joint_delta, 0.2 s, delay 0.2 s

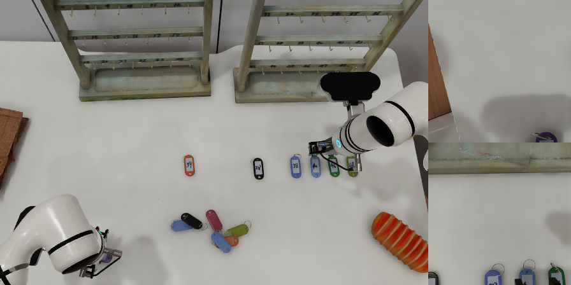R joints 50 84 -136 -61 69 63 31, 435 -265 72, 20 0 -98, 3 -100 0, 31. L joints -30 -104 136 93 -33 -88 -137, 238 192 28, 2 10 -99, 97 -26 -1, 21. Camera 151 3 866, 36 -5 -93, -2 -100 4

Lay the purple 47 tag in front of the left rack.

R500500500500500500500499 L487513453570476419495495
